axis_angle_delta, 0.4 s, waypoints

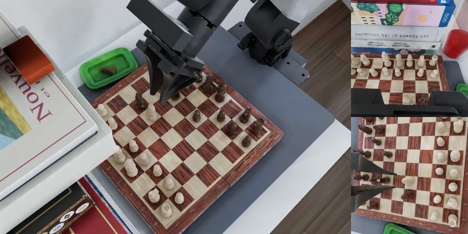R 265 -29 83, 80 0 -60, 0 -100 0, 21. Camera 438 209 573, -30 -34 -89, -75 66 -1

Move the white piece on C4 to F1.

position: 2.0 -0.1 -2.6; rotation: -0.14 -0.92 0.37 1.2; gripper: 2.1
